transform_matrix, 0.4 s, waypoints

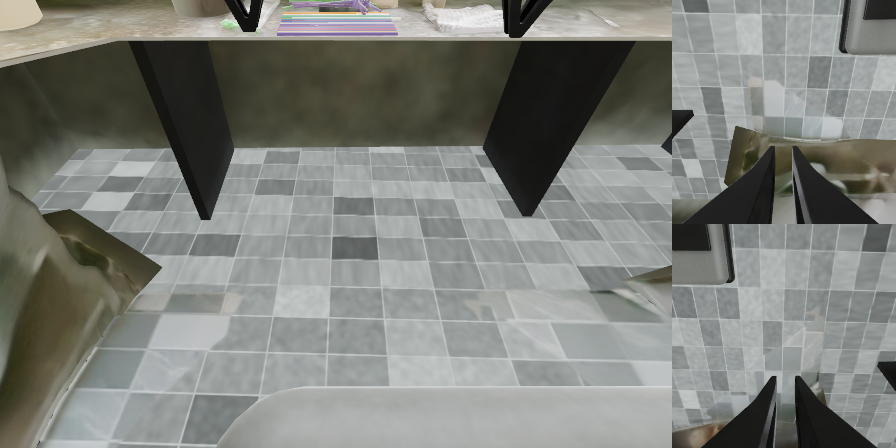R 484 -145 116, -1 0 -100, 100 1 -1, 11. L 488 156 119, 1 0 -100, -100 0 -1, 11. Base. Camera 63 59 225, 70 0 -72, 0 -100 0
right matrix: -0.005 1.000 -0.006 0.484 1.000 0.005 -0.004 -0.145 -0.004 -0.006 -1.000 0.116; gripper: 0.011
left matrix: 0.004 -1.000 0.012 0.488 -1.000 -0.004 0.001 0.156 -0.001 -0.012 -1.000 0.119; gripper: 0.011
base: 0.000 0.000 0.000

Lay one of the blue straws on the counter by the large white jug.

right matrix: -0.005 1.000 -0.007 0.484 1.000 0.005 -0.004 -0.145 -0.004 -0.007 -1.000 0.116
left matrix: 0.005 -1.000 0.013 0.488 -1.000 -0.005 0.001 0.156 -0.001 -0.013 -1.000 0.119
base: 0.020 0.003 0.000
